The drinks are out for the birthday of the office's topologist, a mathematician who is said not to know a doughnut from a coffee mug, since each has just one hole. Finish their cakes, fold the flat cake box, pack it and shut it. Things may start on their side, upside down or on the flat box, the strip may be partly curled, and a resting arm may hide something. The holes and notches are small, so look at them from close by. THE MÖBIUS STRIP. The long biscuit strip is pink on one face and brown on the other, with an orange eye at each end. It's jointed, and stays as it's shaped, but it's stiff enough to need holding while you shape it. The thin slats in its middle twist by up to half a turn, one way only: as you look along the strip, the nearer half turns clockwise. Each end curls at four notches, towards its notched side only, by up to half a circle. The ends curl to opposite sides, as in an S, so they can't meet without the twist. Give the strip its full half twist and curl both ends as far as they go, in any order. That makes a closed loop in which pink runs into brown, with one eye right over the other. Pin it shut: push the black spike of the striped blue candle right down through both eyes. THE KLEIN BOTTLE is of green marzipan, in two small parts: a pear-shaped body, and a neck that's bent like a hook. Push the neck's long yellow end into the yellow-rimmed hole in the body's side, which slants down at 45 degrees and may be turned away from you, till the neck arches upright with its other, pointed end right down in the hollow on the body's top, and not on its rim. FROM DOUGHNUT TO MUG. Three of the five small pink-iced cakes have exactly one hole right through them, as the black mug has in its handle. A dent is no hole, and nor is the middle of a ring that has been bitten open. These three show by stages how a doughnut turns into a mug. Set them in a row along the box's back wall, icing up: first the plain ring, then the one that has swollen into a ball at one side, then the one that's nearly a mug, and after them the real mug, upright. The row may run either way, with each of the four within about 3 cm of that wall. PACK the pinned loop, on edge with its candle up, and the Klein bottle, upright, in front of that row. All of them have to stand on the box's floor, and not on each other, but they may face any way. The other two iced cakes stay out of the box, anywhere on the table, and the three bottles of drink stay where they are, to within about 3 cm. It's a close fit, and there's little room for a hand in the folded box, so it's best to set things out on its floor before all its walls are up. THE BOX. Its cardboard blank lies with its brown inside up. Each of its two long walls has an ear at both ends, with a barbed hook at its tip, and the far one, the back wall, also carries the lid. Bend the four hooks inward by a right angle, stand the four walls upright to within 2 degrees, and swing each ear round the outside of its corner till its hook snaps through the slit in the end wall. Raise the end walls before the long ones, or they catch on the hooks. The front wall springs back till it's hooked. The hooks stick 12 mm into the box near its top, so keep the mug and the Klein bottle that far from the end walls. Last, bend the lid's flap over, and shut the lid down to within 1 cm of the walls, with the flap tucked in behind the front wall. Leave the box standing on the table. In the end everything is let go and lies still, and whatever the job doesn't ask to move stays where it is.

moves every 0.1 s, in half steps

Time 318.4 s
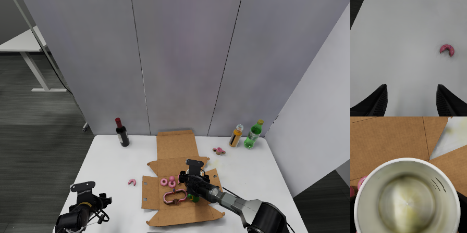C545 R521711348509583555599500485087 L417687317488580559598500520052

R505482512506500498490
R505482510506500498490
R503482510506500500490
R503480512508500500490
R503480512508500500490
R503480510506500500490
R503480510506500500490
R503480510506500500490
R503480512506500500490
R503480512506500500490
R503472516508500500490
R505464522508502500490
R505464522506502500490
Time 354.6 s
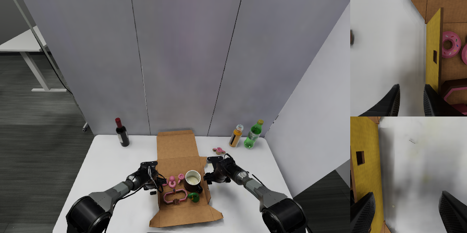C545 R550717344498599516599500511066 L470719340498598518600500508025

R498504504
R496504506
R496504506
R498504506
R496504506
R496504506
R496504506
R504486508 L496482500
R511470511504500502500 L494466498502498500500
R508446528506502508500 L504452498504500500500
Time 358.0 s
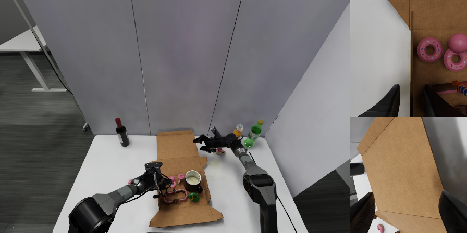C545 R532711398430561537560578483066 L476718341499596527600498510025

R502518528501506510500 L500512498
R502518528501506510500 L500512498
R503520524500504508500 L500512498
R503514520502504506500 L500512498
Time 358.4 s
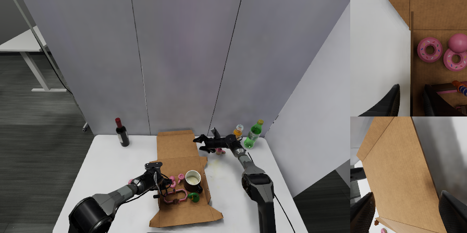C545 R532715401428559538556581480066 L476718341499596527600498510025

R501512516 L500512498
R501510516502502504500 L500510498
R501512516500504504500 L500508498
R503512514 L500504498
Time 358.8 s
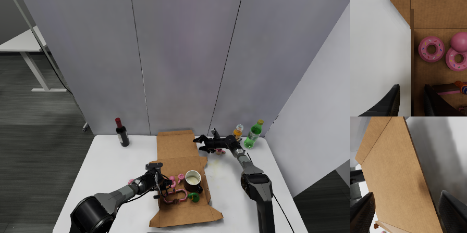C545 R532717403428557538554582480066 L476720341498596527600500509025

R503508510
R501502510
R501498510
R500496508
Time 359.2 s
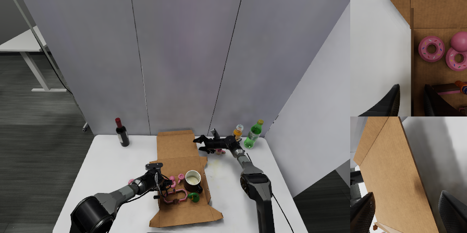C545 R532718403427557538554582479066 L476720341498596527600500509025

R500496506
R500498506
R500498506
R500498506
R500498506
R500498506
R500498506
R500498504
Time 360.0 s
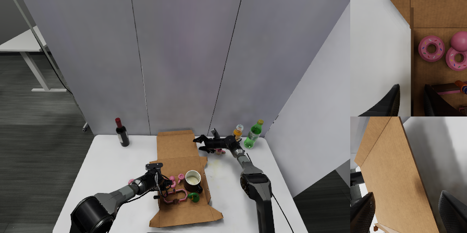C545 R532718404428557539553582479066 L476720340498596527600500509025

hold
hold
hold
L502500500500500500475
L504498500500500500475
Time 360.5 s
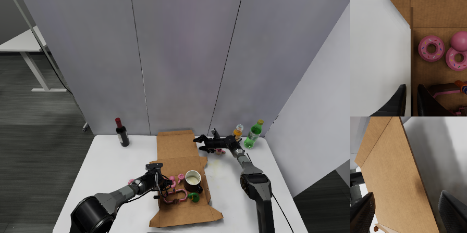C545 R532718404428557539553582479066 L476720340498596527600500509007

R492504504 L504498500500500500489
R486510507500498502500
R475520511
R465528516
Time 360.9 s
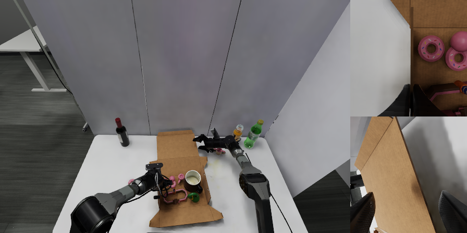C545 R532720406427556540552583479066 L476720340498596527600500509002

R455530517
R447530515
R452520509504496496500
R460510504506494494500
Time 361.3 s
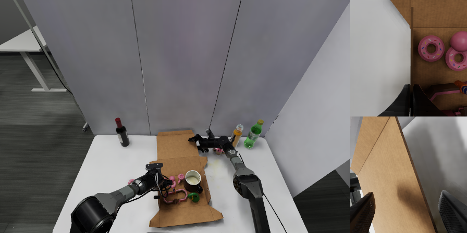C545 R525724409427555540552583480066 L476720340498596527600500509002

R471486492513488489500
R479468481521482485500
R486456469529476480500
R486444461537470478500
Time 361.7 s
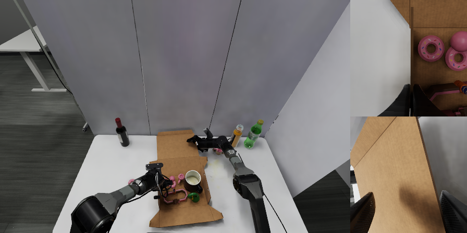C545 R524722407428557540559580492066 L476720340498596527600500509002

R483440453539468478500
R479436449541466480500
R477436447541466480500
R477438445541466482500
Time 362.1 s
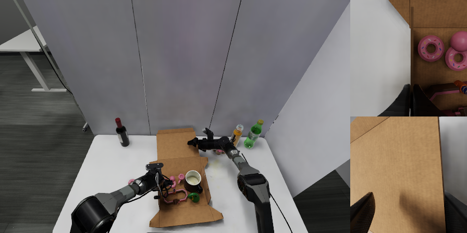C545 R524716401430559541569571517067 L477720340498596527600500509002

R477440441541464482500
R477446439541464482500
R476452437541462480500
R476456435541462480500
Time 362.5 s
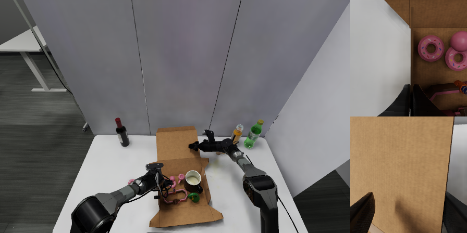C545 R525710394431559542572556541067 L477720340498596527600500509002

R476462433539462480500
R476466429539460482500
R476470427539460482500
R476474425539458480500
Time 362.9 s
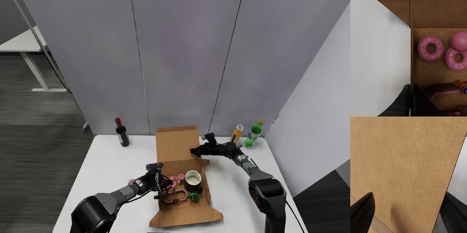C545 R527707386431558543570536562067 L477720340498596527600500509002

R478478421537458480500
R477482419537458480500
R477486415535458482500
R477490413533456482500
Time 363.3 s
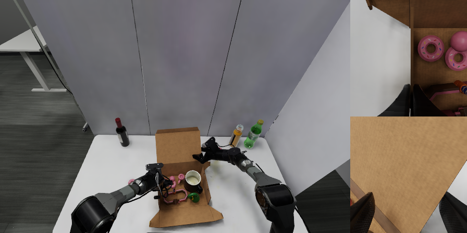C545 R529704378433558545563513577067 L477720340497596527600500509002

R473496409527460484500
R469498406521464489500
R461502406512470493500
R455504406504474498500
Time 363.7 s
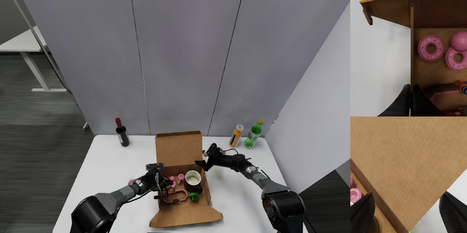C545 R531703371434558547556497583067 L476720340497596526600500509002

R451506417498476500500
R448508427496478502500
R449508453492480506500
R450508475488482509500
